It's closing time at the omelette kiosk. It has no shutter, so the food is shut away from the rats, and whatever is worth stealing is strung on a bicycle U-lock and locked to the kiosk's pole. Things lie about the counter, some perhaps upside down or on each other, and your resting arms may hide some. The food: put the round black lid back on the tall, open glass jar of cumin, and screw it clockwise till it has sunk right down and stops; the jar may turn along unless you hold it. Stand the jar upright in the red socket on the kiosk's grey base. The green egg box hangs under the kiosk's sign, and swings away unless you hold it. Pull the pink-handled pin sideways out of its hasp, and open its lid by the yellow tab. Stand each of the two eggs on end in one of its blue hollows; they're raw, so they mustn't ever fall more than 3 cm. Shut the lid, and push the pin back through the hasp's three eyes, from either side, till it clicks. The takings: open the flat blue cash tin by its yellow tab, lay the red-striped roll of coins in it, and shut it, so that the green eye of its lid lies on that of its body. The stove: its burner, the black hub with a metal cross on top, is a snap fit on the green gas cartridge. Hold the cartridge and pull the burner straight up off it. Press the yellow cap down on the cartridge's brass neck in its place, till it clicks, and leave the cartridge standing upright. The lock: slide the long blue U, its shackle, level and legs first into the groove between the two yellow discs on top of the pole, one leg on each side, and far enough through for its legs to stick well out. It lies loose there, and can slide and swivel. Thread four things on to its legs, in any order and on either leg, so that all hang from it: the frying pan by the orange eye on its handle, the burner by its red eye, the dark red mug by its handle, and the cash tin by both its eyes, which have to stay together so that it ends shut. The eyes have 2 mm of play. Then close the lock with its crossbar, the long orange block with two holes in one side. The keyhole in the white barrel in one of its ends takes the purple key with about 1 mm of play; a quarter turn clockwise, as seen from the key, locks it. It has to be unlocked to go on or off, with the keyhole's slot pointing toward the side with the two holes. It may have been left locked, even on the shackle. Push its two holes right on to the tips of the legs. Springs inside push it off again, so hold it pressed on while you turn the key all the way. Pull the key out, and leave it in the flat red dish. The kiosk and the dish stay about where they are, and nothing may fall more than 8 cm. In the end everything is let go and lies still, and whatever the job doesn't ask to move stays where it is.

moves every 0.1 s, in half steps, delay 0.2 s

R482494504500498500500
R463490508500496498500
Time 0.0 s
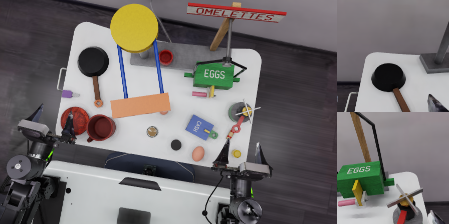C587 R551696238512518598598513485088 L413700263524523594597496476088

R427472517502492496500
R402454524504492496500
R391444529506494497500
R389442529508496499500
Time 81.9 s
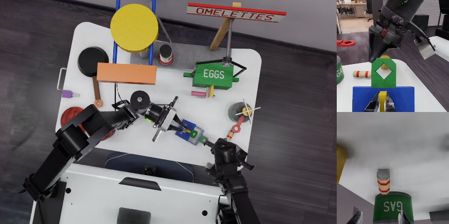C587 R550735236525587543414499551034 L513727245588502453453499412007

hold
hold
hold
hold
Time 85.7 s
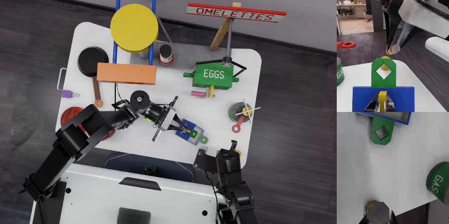C587 R543729227506594535542466584016 L513726246588502452452500412007

R488498501494594551490
R488498501492594549490
R488496503490596550490
R488498503488598550490
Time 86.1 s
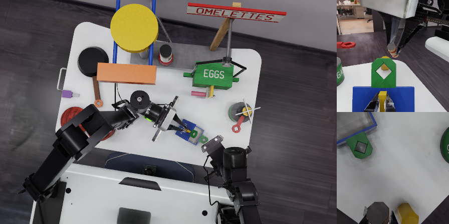C587 R542729226497595530590489543016 L513726246588502452452500412007

R486498504486596550490
R486496504484596548490
R486496504482596548490
R488496503479596547490
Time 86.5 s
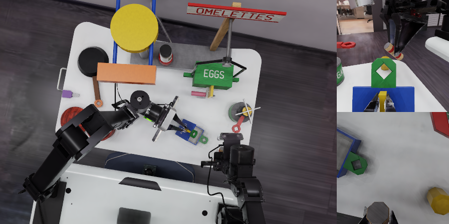C587 R540730226487595527597518483016 L513726246588502452452500412007

R488496503477596547490
R488496503475596547490
R488496503473596547490
R486496504471594548490
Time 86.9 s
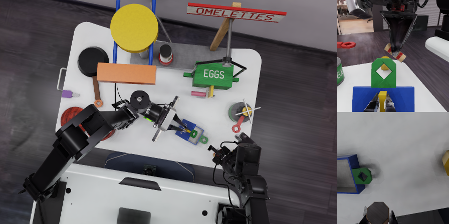C587 R539730226476594525561535428016 L513726246588502452452500412007

R487498506469594546490
R470506520467588544490
R454516536467582542490
R434524558470574538490
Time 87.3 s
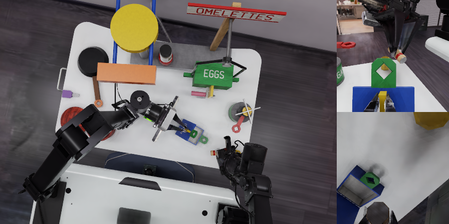C587 R536730227466591524501526403016 L513726246588502452452500412007

R422530574470570534490
R437520566479554527490
R456512552486540520490
R477504527493522511490
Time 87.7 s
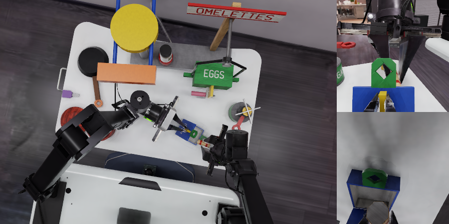C587 R523736237458588522459503409016 L513726246588502452452500412007

R489500511497510506490
R496498504
R496498504
R496496504
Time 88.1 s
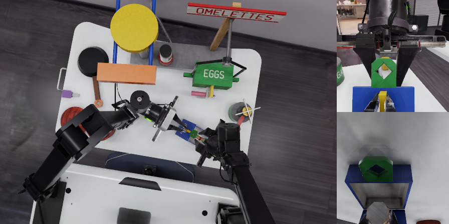C587 R521737240457587523451499413016 L513726246588502452452500412007

R496496504
hold
hold
hold
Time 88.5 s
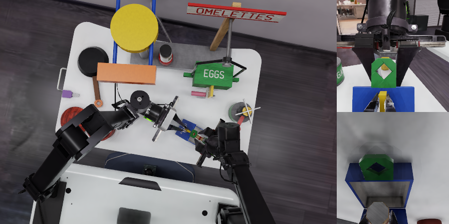C587 R521737240456587523451498413016 L513726246588502452452500412007

hold
R496506502
R495512505
R489524507
R483536510
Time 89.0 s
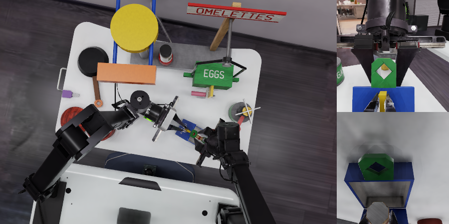C587 R520738241456587523450498413016 L513726246588502452452500412007

R487538510
R493534509
R501524506
R502518502
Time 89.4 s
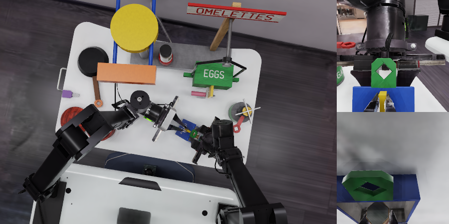C587 R517744243455586523451497413016 L513726246588502452452500412007

R504510500
R504506500
R504504500502500496514
R504504498502500496512
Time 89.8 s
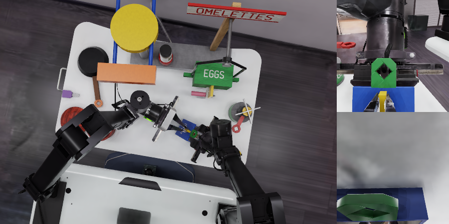C587 R517746243455586523451498413016 L513726246588502452452500412007

R504504498502500496508
R506504497
hold
hold
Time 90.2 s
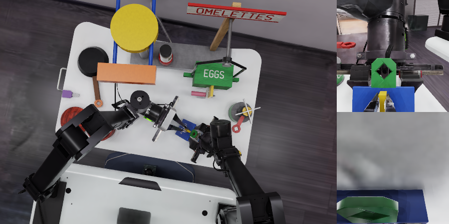C587 R517747243456587524451498413026 L513726246588502452452500412007

R506492497
R507484495
R517470488
R522460483
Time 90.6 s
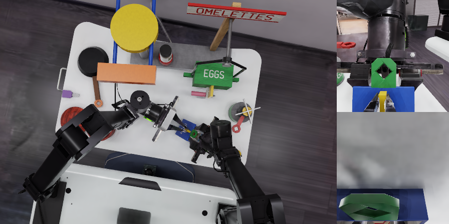C587 R518744243456586525450500413026 L513726246588502452452500412007

R518466482
R510476485
R503488490
R499494494
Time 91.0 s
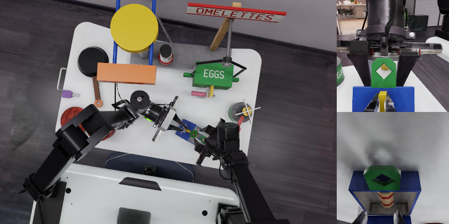C587 R522739241457587525450500414026 L513726246588502452452500412007

R498498496
hold
hold
hold
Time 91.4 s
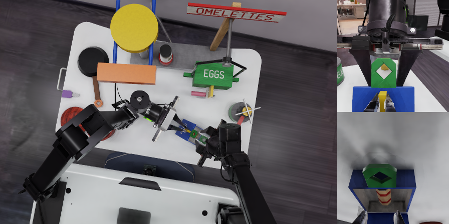C587 R522738240457587524450500413026 L513726246588502452452500412007

hold
hold
hold
hold
